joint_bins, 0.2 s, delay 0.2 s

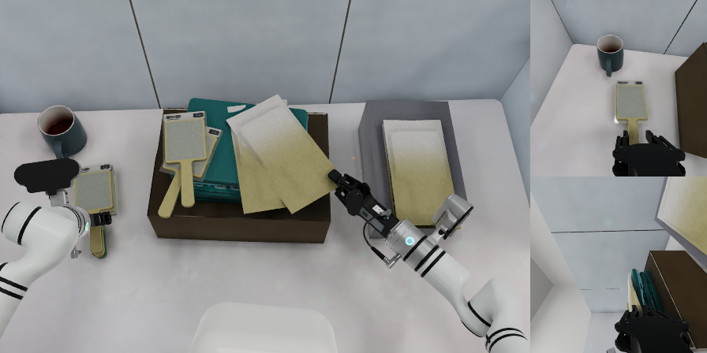R joints 8 104 -110 -51 -19 -55 132, 440 -143 187, 73 68 0, 0 0 -100, 15. L joints -19 -99 102 90 155 75 -214, 416 315 66, 42 7 -91, 18 -98 0, 39. Camera -1 -3 1030, 47 -2 -88, -2 -100 1

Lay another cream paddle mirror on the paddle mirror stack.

127 127 128 125 128 129 130 0 102 129 121 146 121 167 110 165
